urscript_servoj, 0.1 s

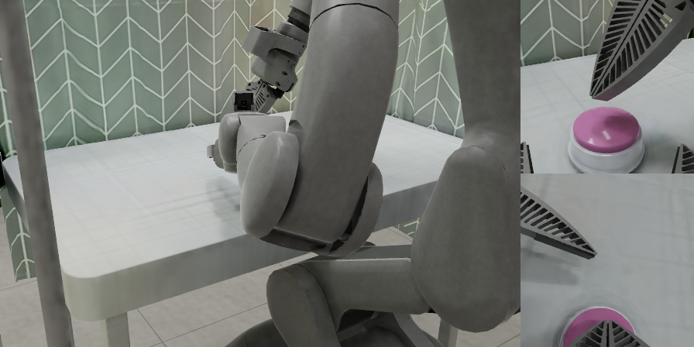R joints 30 -39 -116 -110 59 -32 22, 494 55 83, 13 49 -86, 98 6 19, 0. L joints 111 32 4 -137 -18 22 -5, 439 87 54, 80 -46 -37, -50 -86 -1, 113. Camera -476 648 427, 78 -52 -36, -55 -83 1
servoj([0.5233, -0.6759, -2.0290, -1.9143, 1.0231, -0.5644, 0.3823]) # right
rq_move(255) # right
servoj([1.9370, 0.5524, 0.0766, -2.3899, -0.3063, 0.3818, -0.0888]) # left
rq_move(15) # left

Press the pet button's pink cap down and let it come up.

servoj([0.5174, -0.6739, -2.0301, -1.9150, 1.0189, -0.5621, 0.3768]) # right
servoj([1.9694, 0.5568, 0.0563, -2.4074, -0.3144, 0.3723, -0.0954]) # left
rq_move(12) # left
